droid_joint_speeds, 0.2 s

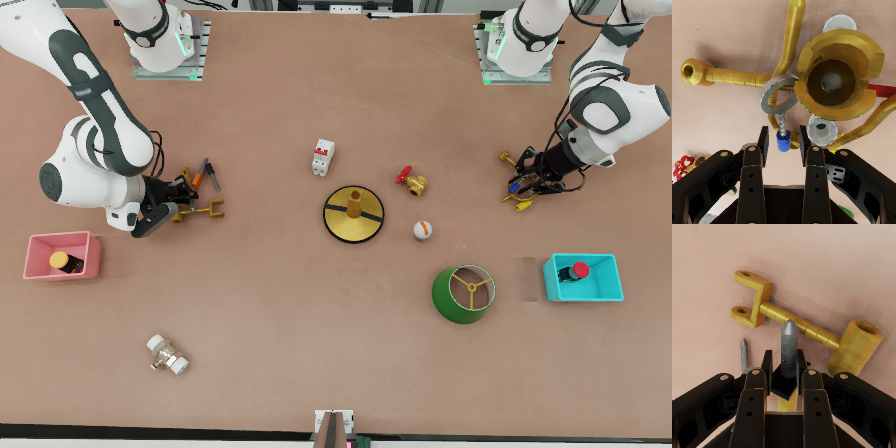R joints -4 26 11 -126 29 132 -44, 462 -379 32, -28 41 -87, 38 -78 -49, 24. L joints 5 14 -4 -149 -71 151 -71, 414 470 30, 10 -45 -88, 70 66 -26, 34. Camera 889 6 1027, -34 -1 -94, -1 100 0

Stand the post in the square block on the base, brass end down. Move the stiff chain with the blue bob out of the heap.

[0.01, 0.00, -0.01, 0.00, 0.01, 0.00, 0.00, 0.73, 0.00, 0.00, 0.00, 0.00, 0.00, 0.00, 0.00, 0.61]
